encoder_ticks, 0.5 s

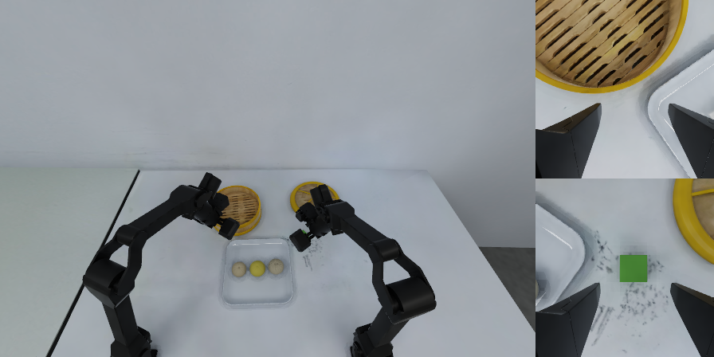R joints 14 97 65 -38 -8 -21, 357 -190 75, 30 22 -93, 60 -80 0, 65. L joints -23 110 87 -52 8 9, 377 120 94, 19 -23 -95, -55 -83 9, 62. Camera -83 -51 836, 68 0 -73, -1 -100 -1
2207,3150,2793,1612,1957,1809,65,1787,3295,3034,1458,2139,2150,62

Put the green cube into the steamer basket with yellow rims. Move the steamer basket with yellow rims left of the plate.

2207,3150,2793,1612,1957,1809,64,1892,3540,3444,1298,2055,2056,61
